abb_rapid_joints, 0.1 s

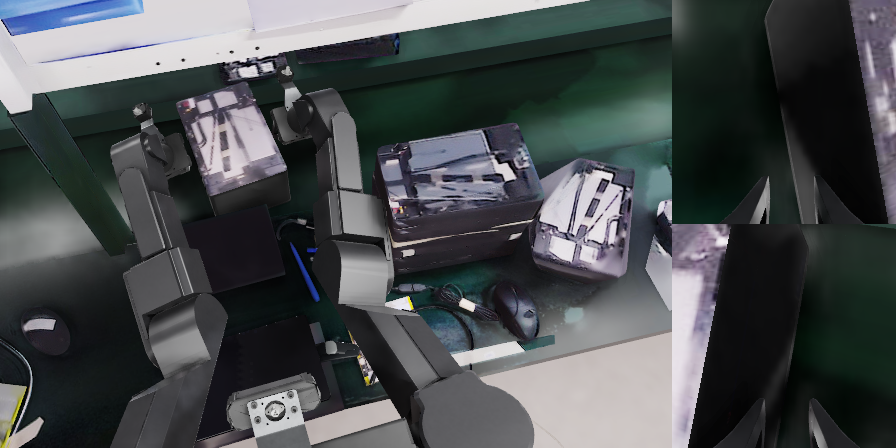R joints -64 -7 -28 -38 6 24 74, 818 -122 54, 45 40 -80, 28 -91 -29, 23. L joints 59 14 20 50 -4 -3 -81, 792 83 58, 43 -33 -84, -5 -94 34, 23. Torso joints 159. Base. Camera 56 -23 992, 48 -14 -87, -27 -96 0
T_ROB_R: MoveAbsJ [-64.3,-7.4,-28.0,-38.2,5.8,23.9,74.2], vmax, fine, tool0;
T_ROB_R: g_MoveTo 22.6;
T_ROB_L: MoveAbsJ [59.4,14.4,20.5,50.0,-4.4,-3.0,-80.8], vmax, fine, tool0;
T_ROB_L: g_MoveTo 22.9;
Set_torso [159.2];
Set_base [0.0,0.0,0.0];

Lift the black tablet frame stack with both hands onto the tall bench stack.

T_ROB_R: MoveAbsJ [-64.3,-7.4,-28.0,-38.2,5.8,23.9,73.9], vmax, fine, tool0;
T_ROB_R: g_MoveTo 23.6;
T_ROB_L: MoveAbsJ [59.4,14.4,20.5,50.0,-4.3,-3.0,-80.8], vmax, fine, tool0;
T_ROB_L: g_MoveTo 24.3;
Set_torso [160.4];
Set_base [-0.1,0.0,0.0];
